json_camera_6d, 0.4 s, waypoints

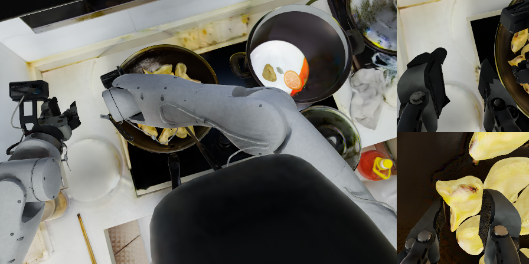R -190 -59 917, -14 6 99, 88 -44 15, 34. L -323 -61 725, -7 -61 79, 100 -9 2, 29. Camera 995, 0 -18 -98
{"right": {"position": [-0.190, -0.059, 0.917], "rotation": [-0.446, -0.895, -0.005, 0.884, -0.442, 0.154], "gripper": 0.034}, "left": {"position": [-0.323, -0.061, 0.725], "rotation": [-0.056, -0.791, -0.609, 0.996, -0.085, 0.018], "gripper": 0.029}}

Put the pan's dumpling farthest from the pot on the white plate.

{"right": {"position": [-0.183, -0.067, 0.878], "rotation": [-0.442, -0.897, -0.004, 0.886, -0.437, 0.155], "gripper": 0.032}, "left": {"position": [-0.322, -0.061, 0.725], "rotation": [-0.056, -0.791, -0.609, 0.996, -0.085, 0.018], "gripper": 0.030}}
